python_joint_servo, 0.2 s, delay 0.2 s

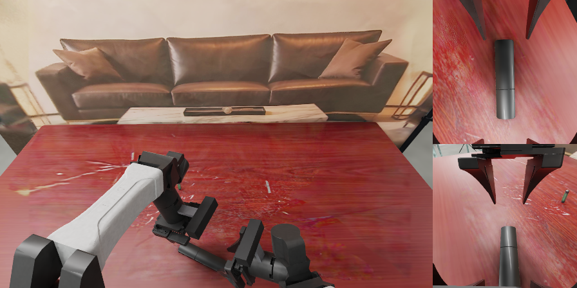R joints 15 89 33 21 -45 -26, 313 -32 68, 39 83 -41, 91 -42 0, 58. L joints -16 119 104 -77 19 100, 379 102 97, -13 -30 -94, -90 43 -1, 53. Camera 81 -7 703, 73 1 -69, 1 -100 0
right.servo_j([0.254, 1.552, 0.581, 0.365, -0.782, -0.451])
right.gripper.move(0.058)
left.servo_j([-0.277, 2.081, 1.811, -1.347, 0.333, 1.754])
left.gripper.move(0.053)

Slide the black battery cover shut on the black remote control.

finish()
